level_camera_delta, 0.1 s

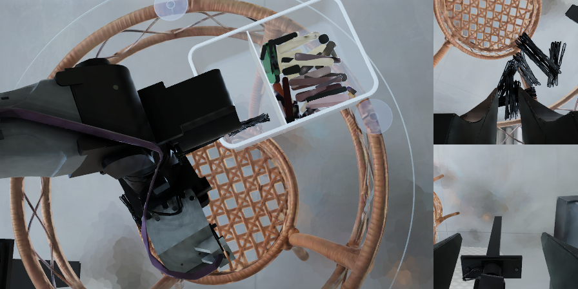R 416 378 253, 1 87 50, 100 -1 -1, 87. L -126 668 109, 9 97 -21, -86 -4 -52, 22. Camera 700, -9 97 22, 100 9 0

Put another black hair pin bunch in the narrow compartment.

R500500500 L499504501501498500501
